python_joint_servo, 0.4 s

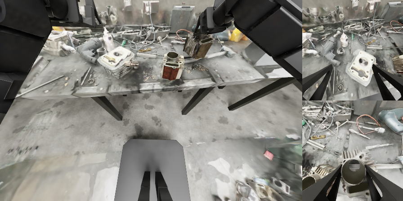R joints -75 40 63 -96 -68 -35 72, 687 -196 151, 61 17 -78, 26 -97 -1, 56. L joints 61 -48 -41 120 47 46 -89, 592 260 209, 76 -7 -65, -9 -100 1, 99. Torso joints 100. Base. Camera 215 24 333, 50 1 -87, 2 -100 1
right.servo_j([-1.306, 0.703, 1.104, -1.682, -1.186, -0.610, 1.260])
right.gripper.move(0.056)
left.servo_j([1.065, -0.841, -0.712, 2.094, 0.813, 0.799, -1.561])
left.gripper.move(0.099)
torso.move(0.100)
base.move(0.000, 0.000, 0.000)

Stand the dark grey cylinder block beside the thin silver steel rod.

right.servo_j([-1.334, 0.554, 1.142, -1.513, -1.166, -0.603, 1.229])
right.gripper.move(0.016)
